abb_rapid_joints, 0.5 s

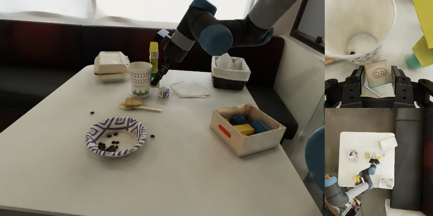R joints -219 -62 116 -160 -65 -55, 608 -186 59, 46 17 -87, 33 -94 0, 33. Camera 226 386 355, 45 -72 -52, -84 -54 3
MoveAbsJ [-219.0,-62.0,116.0,-160.2,-65.1,-54.8], vmax, fine, tool0;
g_MoveTo 33.3;

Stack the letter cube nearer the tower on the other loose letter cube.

MoveAbsJ [-217.8,-65.9,121.0,-168.3,-70.6,-37.8], vmax, fine, tool0;
g_MoveTo 0.3;
